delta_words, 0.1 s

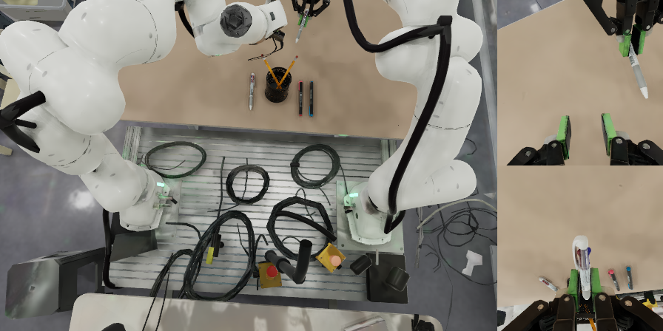R 189 882 726, -16 88 -44, 95 1 -33, 10. L 69 844 657, 28 79 54, 89 0 -47, 32. Camera 983, 0 97 24, 100 0 0

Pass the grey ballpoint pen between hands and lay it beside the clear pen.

R left 52 up 7 away 7 cw 5 close 9 L right 2 down 1 away 5 tipaway 1 cw 1
